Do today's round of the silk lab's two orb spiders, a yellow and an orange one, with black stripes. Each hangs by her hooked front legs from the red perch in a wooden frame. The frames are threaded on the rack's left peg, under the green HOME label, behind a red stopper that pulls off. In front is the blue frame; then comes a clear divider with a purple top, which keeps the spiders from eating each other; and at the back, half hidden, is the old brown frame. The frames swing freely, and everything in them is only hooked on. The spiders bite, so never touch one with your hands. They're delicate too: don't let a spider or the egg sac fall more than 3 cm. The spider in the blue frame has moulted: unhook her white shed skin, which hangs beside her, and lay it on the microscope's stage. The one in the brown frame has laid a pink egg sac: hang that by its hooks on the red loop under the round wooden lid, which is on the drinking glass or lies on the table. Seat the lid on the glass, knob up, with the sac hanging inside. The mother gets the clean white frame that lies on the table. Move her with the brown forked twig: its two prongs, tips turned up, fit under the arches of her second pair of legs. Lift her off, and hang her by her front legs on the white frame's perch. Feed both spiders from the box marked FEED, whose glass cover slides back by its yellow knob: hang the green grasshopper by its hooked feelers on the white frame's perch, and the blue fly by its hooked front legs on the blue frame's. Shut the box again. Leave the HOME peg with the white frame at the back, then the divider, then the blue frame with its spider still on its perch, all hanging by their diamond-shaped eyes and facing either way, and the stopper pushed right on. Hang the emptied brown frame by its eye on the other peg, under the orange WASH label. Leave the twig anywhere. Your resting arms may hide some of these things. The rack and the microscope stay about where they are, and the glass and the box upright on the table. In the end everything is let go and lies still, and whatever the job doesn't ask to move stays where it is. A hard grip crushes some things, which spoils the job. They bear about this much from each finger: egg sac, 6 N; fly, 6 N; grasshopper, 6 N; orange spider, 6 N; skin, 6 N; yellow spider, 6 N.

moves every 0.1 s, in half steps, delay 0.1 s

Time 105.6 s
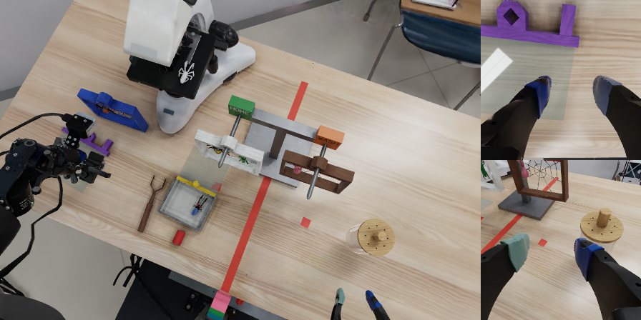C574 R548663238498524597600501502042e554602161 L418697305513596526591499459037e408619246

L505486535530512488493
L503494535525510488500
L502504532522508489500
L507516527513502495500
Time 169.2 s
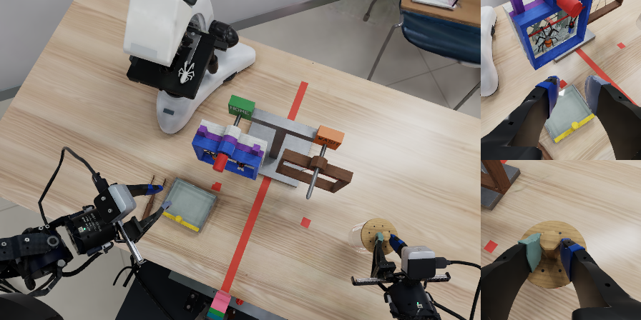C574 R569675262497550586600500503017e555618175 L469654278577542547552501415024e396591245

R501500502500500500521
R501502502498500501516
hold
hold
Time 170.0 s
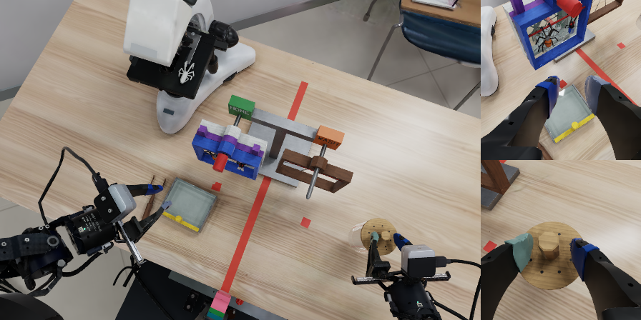C574 R569676262497551586600500503036e555618175 L469654278577542547552501415024e396591245

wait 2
R501482491
R501466482
R501456471
R502454467
R498458468
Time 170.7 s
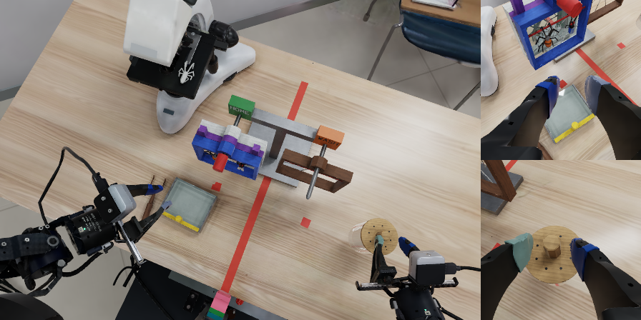C574 R569669260497550587600501502036e557613172 L469654278577542547552501415024e396591245

R498460468
R496478480
R496494491
R497500497
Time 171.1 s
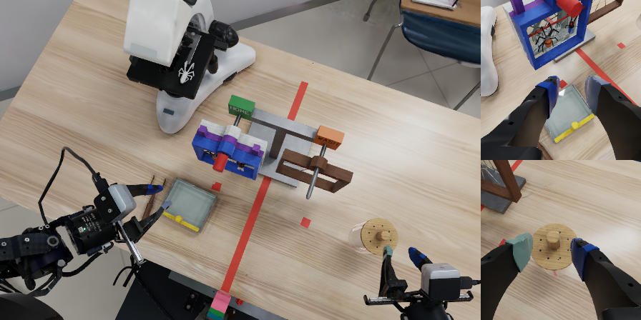C574 R569663256497551586600501503036e559605168 L469654278577542547552501415024e396591245

hold
hold
hold
hold
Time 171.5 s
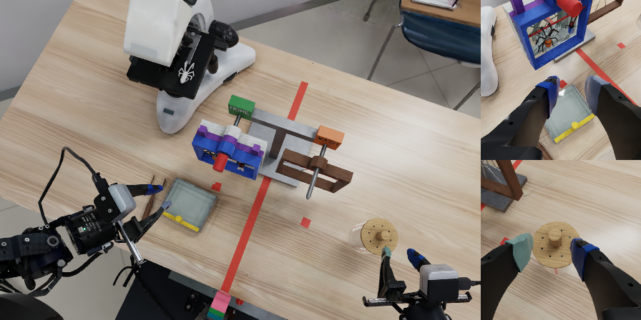C574 R569663255497551586600501503036e559605168 L469654278577542547552501415024e396591245

hold
hold
hold
hold
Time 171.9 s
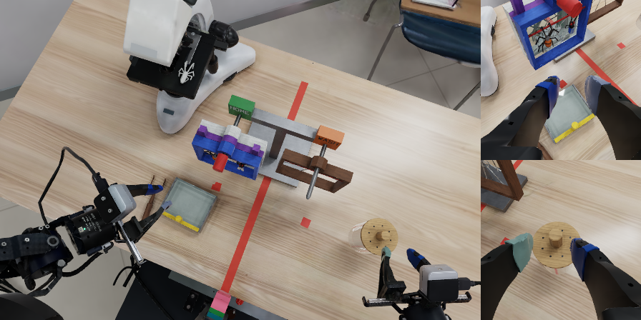C574 R569663255497551586600501503036e559605168 L469654278577542547552501415024e396591245

hold
hold
hold
hold
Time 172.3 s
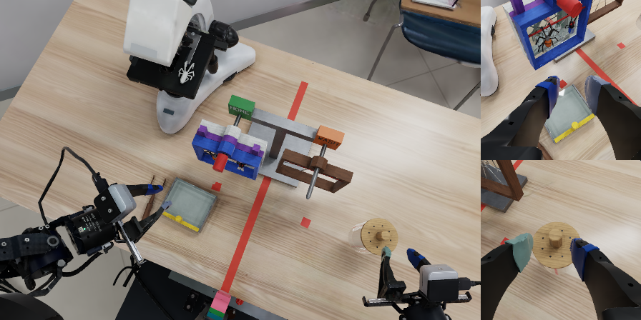C574 R569663255497551586600501503036e559605168 L469654278577542547552501415024e396591245

hold
hold
hold
hold
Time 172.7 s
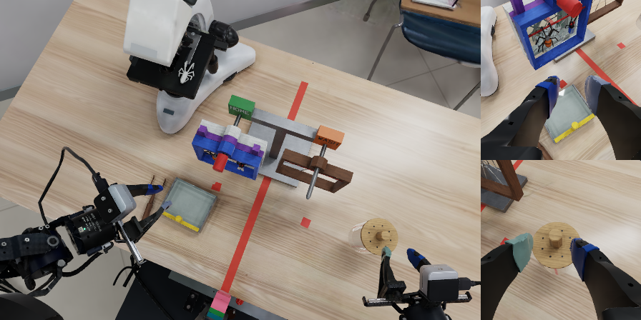C574 R569663255497551586600501503036e559605168 L469654278577542547552501415024e396591245

done
